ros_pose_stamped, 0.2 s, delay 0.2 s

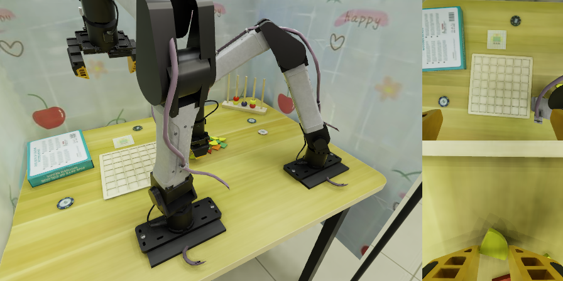R 219 82 21, 1 1 -100, 100 -3 1, 24. L 274 281 312, 47 2 -88, 2 -100 -2, 94. Camera -331 327 474, 73 -40 -56, -48 -88 0
right_pose: {position: {x: 0.2187, y: 0.0825, z: 0.0210}, orientation: {x: 0.718, y: 0.696, z: 0.007, w: 0.000}}
right_gripper: {position: 0.0240}
left_pose: {position: {x: 0.2737, y: 0.2809, z: 0.3117}, orientation: {x: -0.970, y: -0.007, z: -0.242, w: 0.011}}
left_gripper: {position: 0.0940}

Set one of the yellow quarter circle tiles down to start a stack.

right_pose: {position: {x: 0.2165, y: 0.0791, z: 0.0169}, orientation: {x: 0.718, y: 0.696, z: 0.006, w: 0.000}}
right_gripper: {position: 0.0190}
